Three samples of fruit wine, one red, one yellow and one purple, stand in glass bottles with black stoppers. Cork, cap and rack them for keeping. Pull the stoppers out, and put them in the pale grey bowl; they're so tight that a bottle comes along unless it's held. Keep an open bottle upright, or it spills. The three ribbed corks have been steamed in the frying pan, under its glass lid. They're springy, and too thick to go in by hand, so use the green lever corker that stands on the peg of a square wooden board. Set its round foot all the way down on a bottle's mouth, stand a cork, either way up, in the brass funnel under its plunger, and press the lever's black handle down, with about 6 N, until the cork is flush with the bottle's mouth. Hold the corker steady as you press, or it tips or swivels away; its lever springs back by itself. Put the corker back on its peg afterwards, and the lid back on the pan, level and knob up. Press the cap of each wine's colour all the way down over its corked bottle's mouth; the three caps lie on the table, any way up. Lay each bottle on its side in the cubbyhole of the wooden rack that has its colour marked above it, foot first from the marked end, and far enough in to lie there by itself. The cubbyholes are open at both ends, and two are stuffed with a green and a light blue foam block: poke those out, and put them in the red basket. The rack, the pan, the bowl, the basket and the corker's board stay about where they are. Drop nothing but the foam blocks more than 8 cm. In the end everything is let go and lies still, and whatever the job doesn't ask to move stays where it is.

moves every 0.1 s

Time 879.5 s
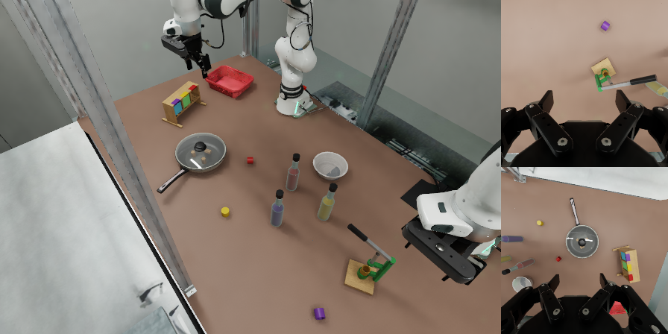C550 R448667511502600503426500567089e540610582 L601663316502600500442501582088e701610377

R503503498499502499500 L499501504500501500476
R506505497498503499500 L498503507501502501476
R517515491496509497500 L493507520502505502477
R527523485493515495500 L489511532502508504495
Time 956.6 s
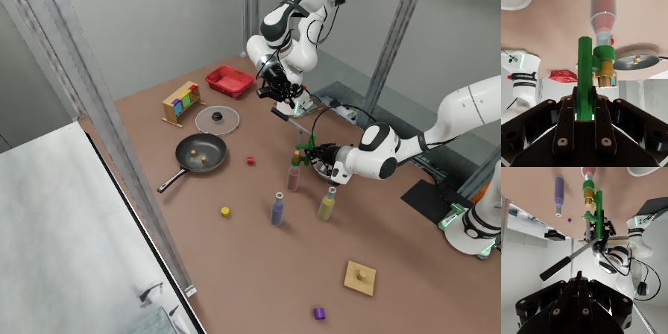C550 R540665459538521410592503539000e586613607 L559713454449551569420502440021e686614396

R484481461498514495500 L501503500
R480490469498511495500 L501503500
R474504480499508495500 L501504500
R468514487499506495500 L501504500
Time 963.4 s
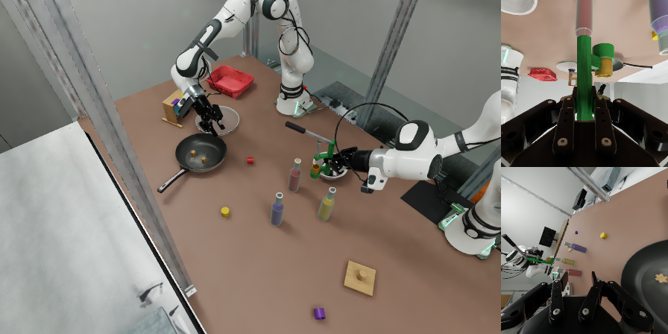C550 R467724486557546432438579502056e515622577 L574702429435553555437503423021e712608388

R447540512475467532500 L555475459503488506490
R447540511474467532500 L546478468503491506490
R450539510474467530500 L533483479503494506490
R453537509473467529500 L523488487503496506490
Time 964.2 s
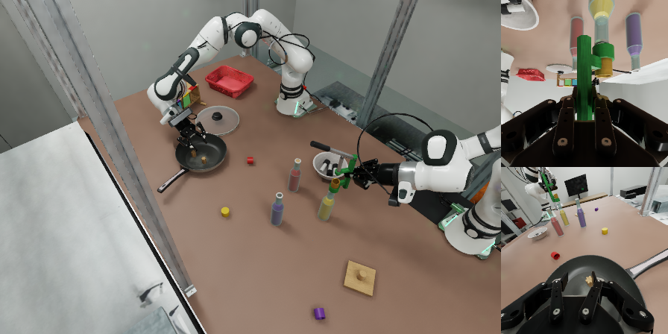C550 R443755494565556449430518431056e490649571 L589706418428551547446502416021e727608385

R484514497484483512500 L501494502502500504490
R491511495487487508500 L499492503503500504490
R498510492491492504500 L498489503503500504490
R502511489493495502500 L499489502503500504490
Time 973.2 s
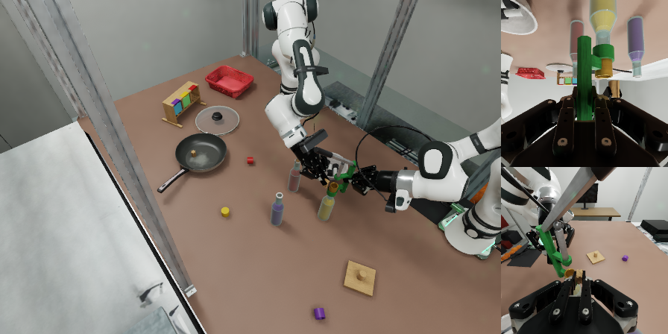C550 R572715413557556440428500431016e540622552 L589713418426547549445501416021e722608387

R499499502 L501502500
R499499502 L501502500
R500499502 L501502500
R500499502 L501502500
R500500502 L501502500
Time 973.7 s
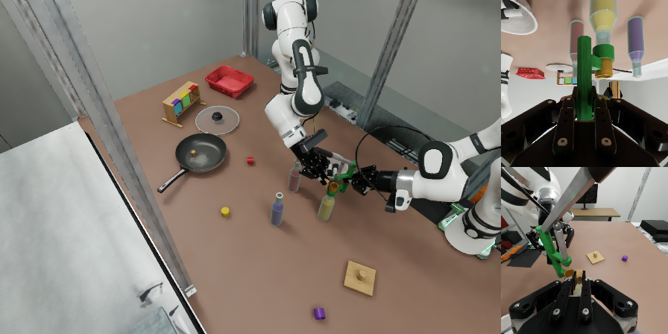C550 R571715412557556440427500431016e540622553 L589713418426547549445501416021e722608387

R500500502 L501502500
R500500502 L501502500
R500500502 L501502500
R500500502 L501502500
R500500502 L501502500
R500500502 L501502500
R500500502 L501502500
R500500502
R501500502
R502500503
R505501503
R507501503500499500490
R507501503
R506500502
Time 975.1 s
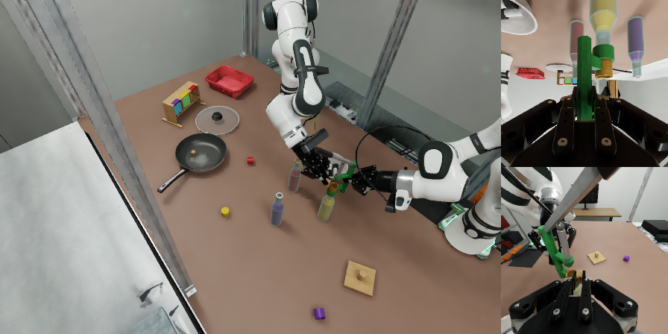C550 R573716413558556440428500431016e540622553 L589713418426547549445501416021e722608387

R504500502
R502500501
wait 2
R502500501
R503500501
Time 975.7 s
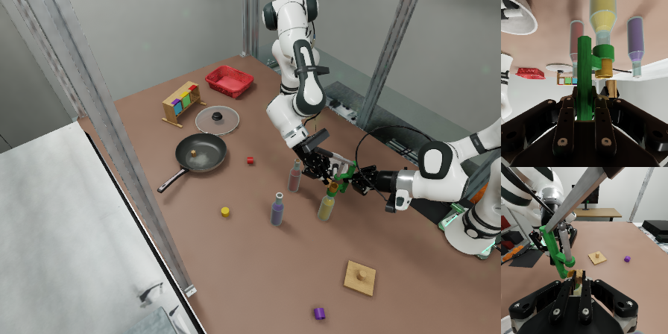C550 R574716413558556441428501430016e540622553 L589713418426547549445501416021e722608387

R507500502500499500490
R510500502
R512500502500498501490
R514500502
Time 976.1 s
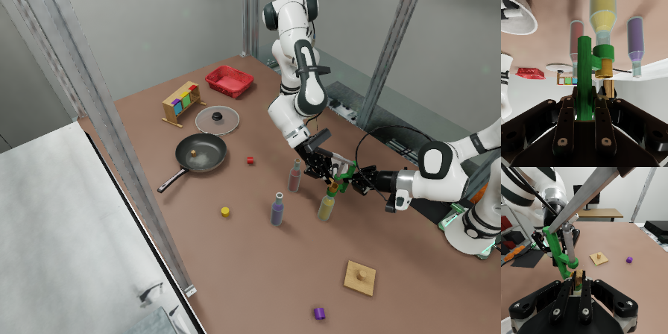C550 R576716414559555441429501429016e540622553 L589714418426547549445501416021e722608387

R514500501500498501490
R514500501500498501490
R512501501
R509501501
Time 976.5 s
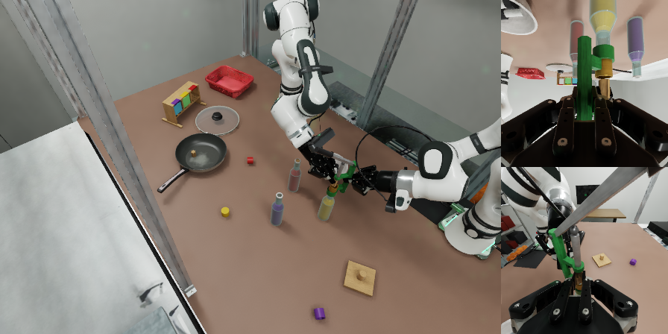C550 R580715414560555442431501428016e541622552 L589714418426547549446501416021e722608387

R505501500
R503501500
hold
hold
hold
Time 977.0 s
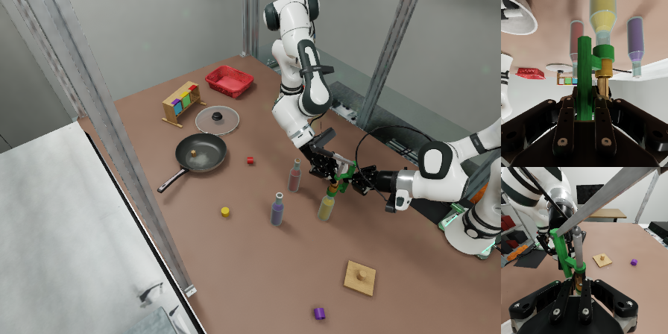C550 R581715414560555443431501428016e541622552 L589714418426547549446501416021e722608387

hold
hold
hold
R500500500
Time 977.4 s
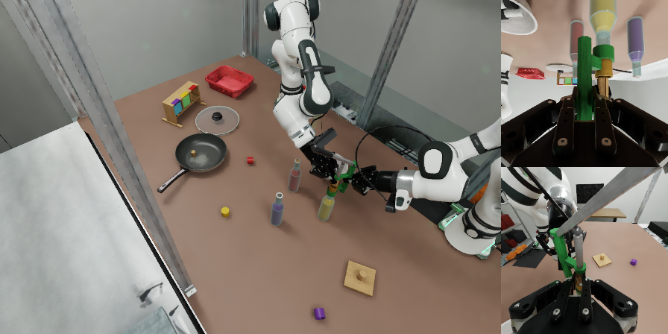C550 R581716414560556442431500428016e541622552 L589714418426547549445501416021e722608387

R500500499
R499501499
R499502498
R498503498
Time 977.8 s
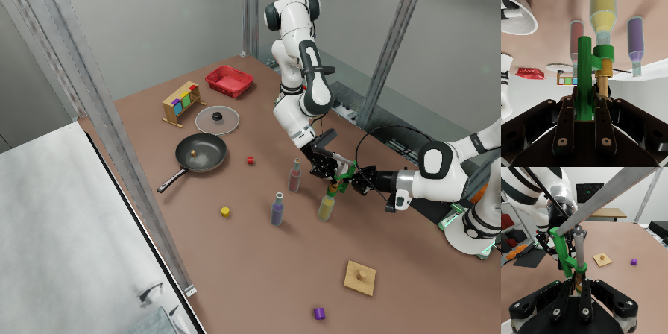C550 R581716414560556443431500428016e542622552 L589714418426547549445501416021e722608387

R498505497
R498506497
R498508497
R499509497
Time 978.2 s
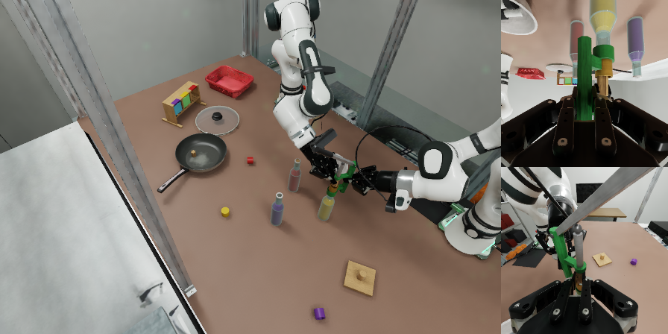C550 R581716414559556442431500428016e542622552 L589714418426547549445501416021e722608387

R499509497
R499509497
R499509497
R499509497
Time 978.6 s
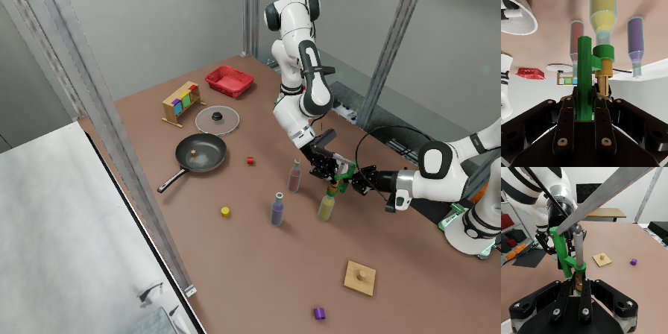C550 R581716414560556442431500428016e542622552 L589714418427547549445501416021e722608387

R499509497
R499509497
R499508497
R499506497
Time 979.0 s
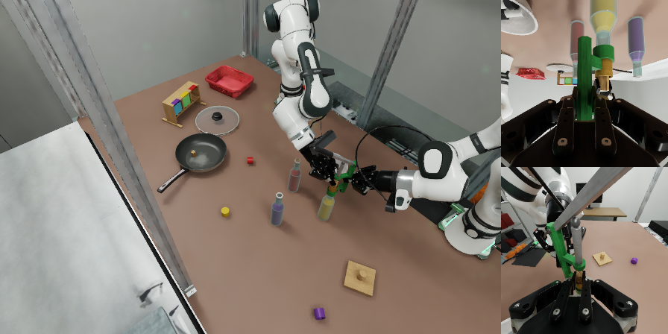C550 R581719414560556442431500428016e541623551 L589714418427547549445501416021e722608387

R500501497
hold
hold
hold
R500499499500499500514
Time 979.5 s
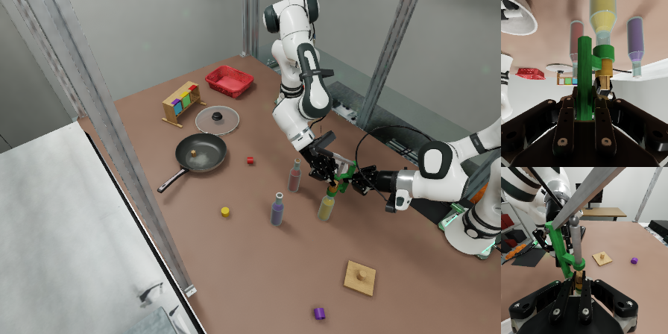C550 R581719414560556442431500428016e541623550 L589714418427547549445501416021e722608387

R500499499500499500512
R500499499500499500512
hold
hold
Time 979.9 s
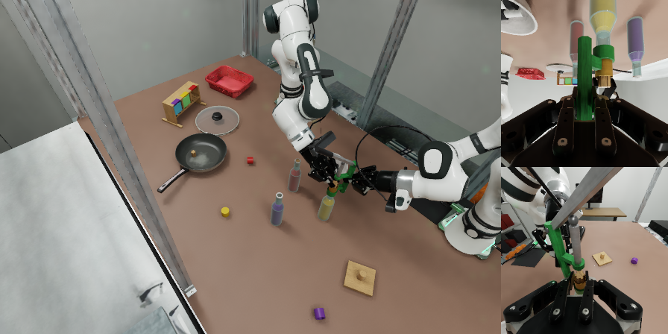C550 R581719414560556442431500428028e541623550 L589714418427547549445501416021e722608387

hold
hold
hold
hold
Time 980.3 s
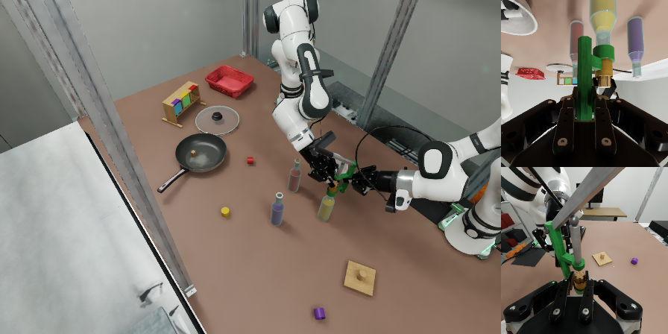C550 R581719414560556443431500428028e541623550 L589714418427547549445501416021e722608387

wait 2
R499498501
R498496502
R495493505
R493490507
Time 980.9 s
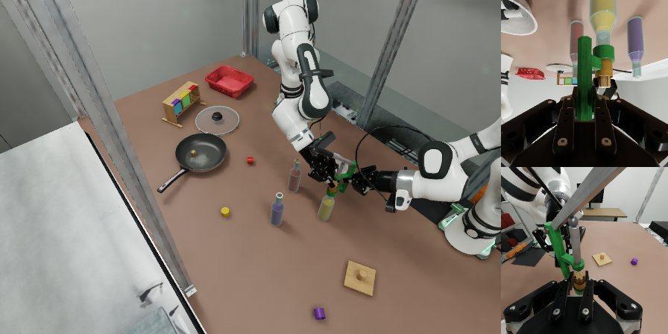C550 R580719413560556443431500427028e540623550 L589714418427547549445501416021e722608387

R489485512
R485479517
R482474525
R479471532
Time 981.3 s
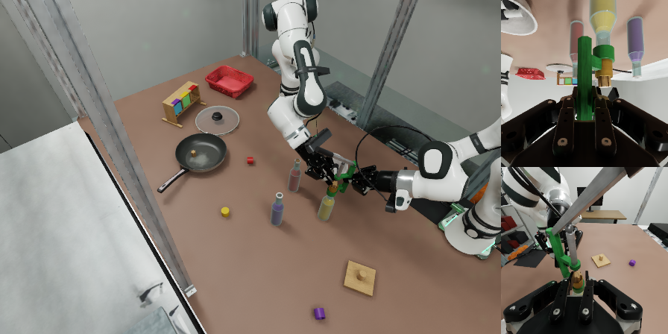C550 R577714414562554443432500427028e540622553 L589714418427547549445501416021e722608387

R479470544501502501472
R482469552500502500472
R487461561498504498474
R490452566496505496489
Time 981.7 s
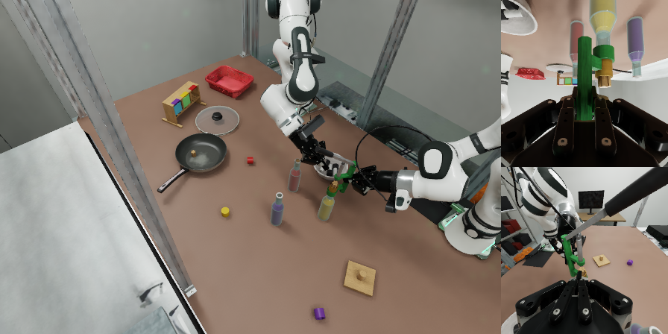C550 R572705423563551442432502427000e545615564 L589714418427547549445501416021e722608387

R492438566493507495500
R492428563491508494500
R492417547488509493500
R493412531487510493500
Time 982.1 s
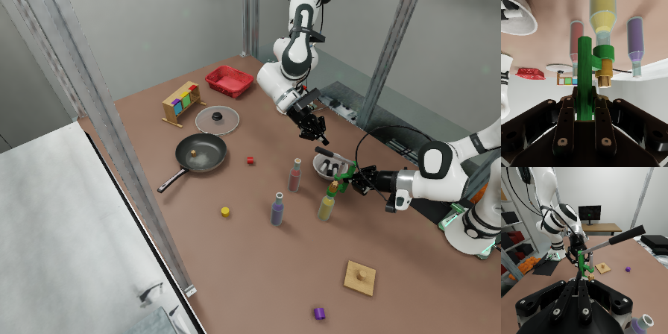C550 R570685436565542436429502429000e559609581 L589714418427547549445501416021e722608387

R496416503487511491500
R498422481488510490500
R501440459489509490500
R501453442489507489500
